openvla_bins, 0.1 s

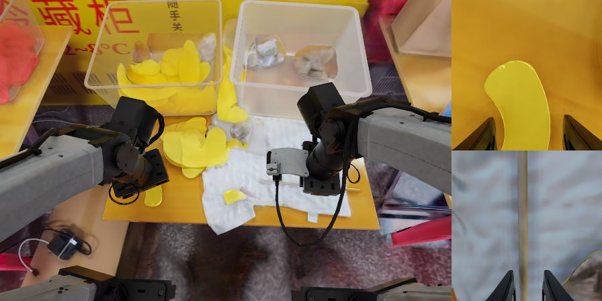R 179 66 551, 1 42 91, 10 -90 41, 22. L -172 65 566, -4 27 96, 92 -36 14, 49. Camera 551, -2 -45 -89

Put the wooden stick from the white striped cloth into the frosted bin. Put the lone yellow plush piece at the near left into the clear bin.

128 129 129 126 128 128 56 128 129 129 126 128 128 127
